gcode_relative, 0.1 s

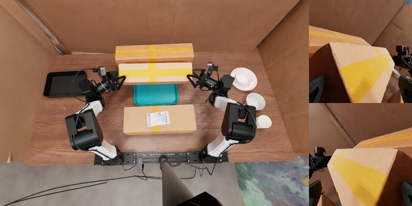R 444 -174 218, 54 84 2, 70 -44 -56, 94. L 437 219 227, 59 -80 2, -68 -49 55, 94. Camera 30 35 900, 33 0 -94, -2 -100 -1

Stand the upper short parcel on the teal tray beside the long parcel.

T1 G91 G1 X-2.2 Y3.5 Z-7.8 A0.0 B0.8 C0.8 S93.5
T2 G91 G1 X-2.3 Y-4.7 Z-9.4 A-0.1 B0.8 C-1.1 S94.0
